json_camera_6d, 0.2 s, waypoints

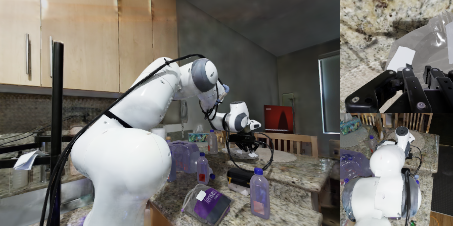R 488 250 831, 36 89 27, -68 5 73, 19. Camera 404, -3 -100 3
{"arm": {"position": [0.488, 0.250, 0.831], "rotation": [-0.641, 0.449, -0.623, -0.677, 0.052, 0.734], "gripper": 0.019}}

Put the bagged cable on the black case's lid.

{"arm": {"position": [0.458, 0.248, 0.790], "rotation": [-0.615, 0.442, -0.653, -0.714, 0.041, 0.699], "gripper": 0.000}}
